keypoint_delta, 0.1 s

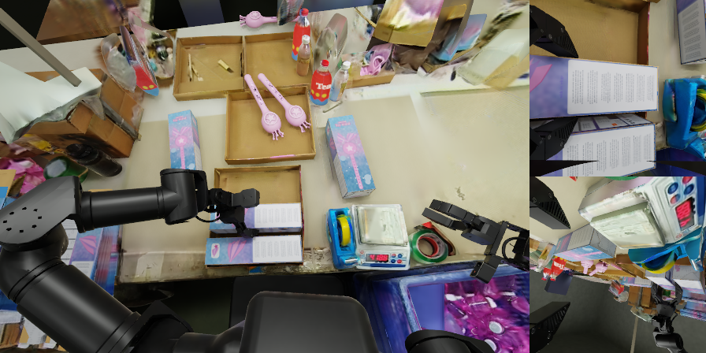R 420 734 181, -78 25 57, -32 -95 -2, 107. L -93 829 169, 40 91 1, 2 0 -100, 92. Camera 909, -7 93 36, 100 8 0

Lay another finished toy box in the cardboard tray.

R500500500501504500499495500 L500487500500499496500499505
